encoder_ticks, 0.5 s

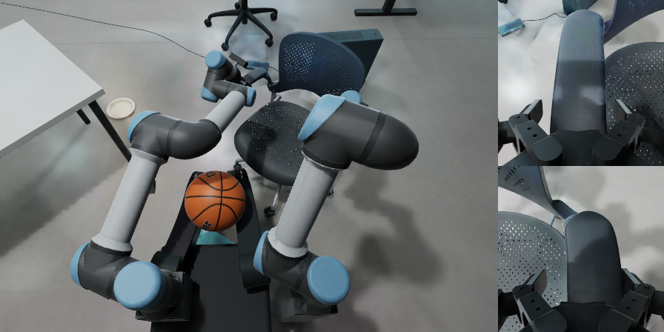R joints -209 -58 108 -162 -94 11, 636 -467 646, 29 -24 -93, -65 -76 0, 85. L joints -202 -21 41 -143 -102 19, 937 -33 638, 40 -39 -83, -70 -71 -1, 85. Camera -123 -32 1622, 51 -2 -86, -3 -100 0
-325,1390,3276,206,973,2170,85,-248,1812,2518,424,883,2268,85

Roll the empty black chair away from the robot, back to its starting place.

-318,1392,3268,211,971,2176,85,-242,1818,2518,397,872,2268,85
